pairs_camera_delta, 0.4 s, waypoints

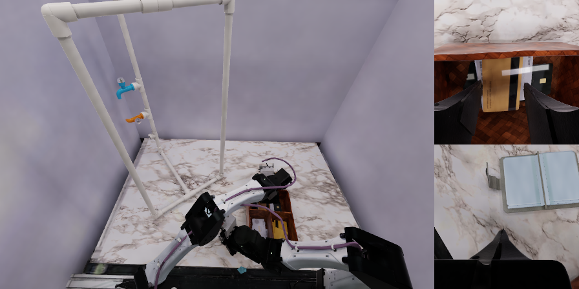R 15 366 722, -70 -2 71, 59 -57 57, 0. L 219 251 849, 18 23 96, 98 -5 -17, 48. Camera 834, 1 -71 -71

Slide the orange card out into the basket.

L: position x=-1 y=+11 z=+8 rotation rx=-0.5 ry=-0.4 rz=+0.3 grip=-1
